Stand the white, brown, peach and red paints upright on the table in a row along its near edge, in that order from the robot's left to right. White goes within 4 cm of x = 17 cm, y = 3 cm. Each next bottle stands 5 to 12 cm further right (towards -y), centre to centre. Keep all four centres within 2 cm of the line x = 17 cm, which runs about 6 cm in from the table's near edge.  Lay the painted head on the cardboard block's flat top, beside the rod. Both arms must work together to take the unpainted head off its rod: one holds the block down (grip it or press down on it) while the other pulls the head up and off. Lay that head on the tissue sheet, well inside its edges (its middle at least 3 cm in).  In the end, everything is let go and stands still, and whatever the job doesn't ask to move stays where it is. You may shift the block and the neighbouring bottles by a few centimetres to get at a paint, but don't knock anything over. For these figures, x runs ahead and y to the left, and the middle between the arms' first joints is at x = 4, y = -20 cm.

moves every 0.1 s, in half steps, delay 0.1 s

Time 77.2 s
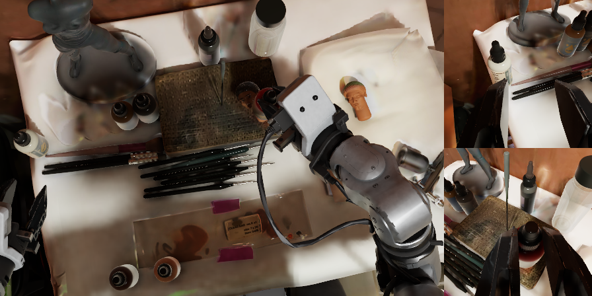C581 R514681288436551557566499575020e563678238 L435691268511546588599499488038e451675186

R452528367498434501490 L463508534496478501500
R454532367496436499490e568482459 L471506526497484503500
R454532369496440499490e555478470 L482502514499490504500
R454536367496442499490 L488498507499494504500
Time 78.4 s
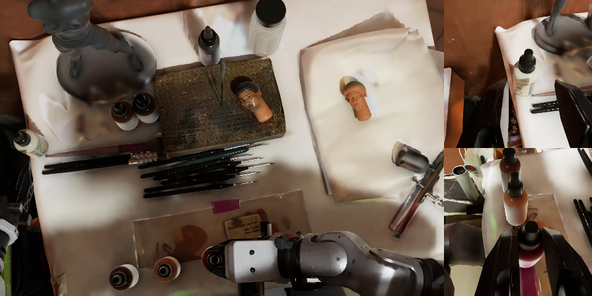C581 R497698240416554496495499600020e578675228 L430693272502548588600497499038e449677193

R504522499 L495492505
R506514501 L495492505
R506508499 L495492505
R506508499 L495492505
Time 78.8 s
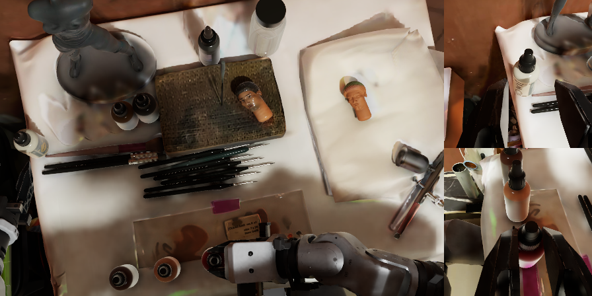C581 R497699240416554496494499600020e578675227 L430693272502548588600497499038e449677193

R506508499 L495492505
R506508499 L497494505
R506506499 L497496503
R506506501
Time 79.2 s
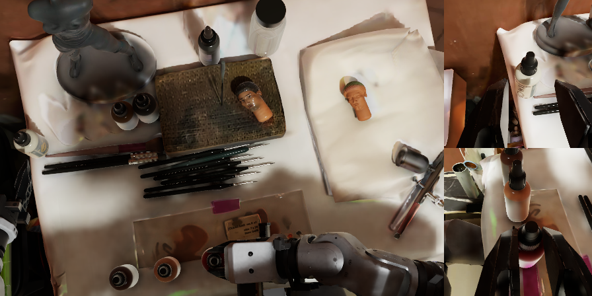C581 R497699239416554496494499600020e579675227 L429693273501548588600499500038e449677193

R506506501
R506506499
R506506501
R506506501
R506506501
R506506501496504499519 L502506517
R506506501496504499519 L503514532
R526502502499502498515 L501522537
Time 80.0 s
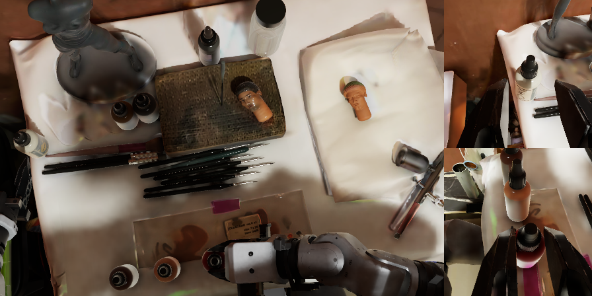C581 R497699240416554496495500600035e580674226 L429693276501547588600499499038e449677195

R548498506 L502526533
R569490511 L501528531
R576482518 L503528530
R574480526 L503524523
